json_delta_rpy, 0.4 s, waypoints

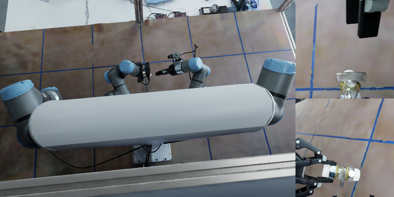R 431 -100 158, 20 66 -73, 33 -74 -58, 52. L 455 11 121, 23 -33 -92, -97 4 -25, 41. Camera -161 26 1499, 30 -2 -95, -10 -99 -1

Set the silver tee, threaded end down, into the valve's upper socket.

{"right": {"position": {"x": -42.1, "y": -169.0, "z": -14.6}, "rotation": {"roll": -19.2, "pitch": 1.9, "yaw": 10.5}, "grip": 0.58}, "left": {"position": {"x": 4.0, "y": -15.6, "z": -28.6}, "rotation": {"roll": 35.0, "pitch": 10.1, "yaw": 5.5}, "grip": 0.02}}
